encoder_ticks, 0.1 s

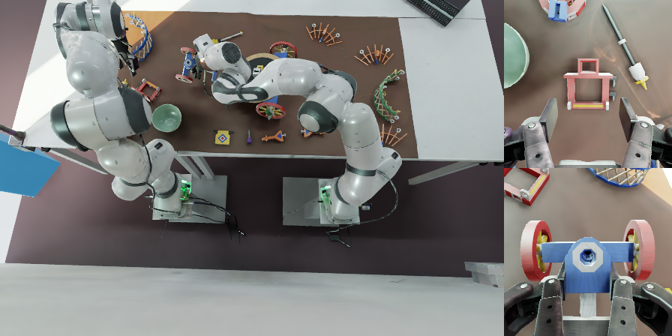R joints 42 40 12 -86 -13 170 -24, 515 302 133, 36 59 -72, 93 -18 31, 41. L joints 48 -11 -37 -122 4 103 -136, 433 553 198, -23 12 -97, 49 87 -1, 66. Camera -219 11 1142, 25 1 -97, 3 -100 0
2529,2507,2180,1071,1901,3983,1772,41,2598,1927,1625,656,2097,3224,506,66

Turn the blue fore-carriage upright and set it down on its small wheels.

2534,2588,2198,1174,1954,3957,1825,0,2598,1927,1625,656,2097,3224,506,66
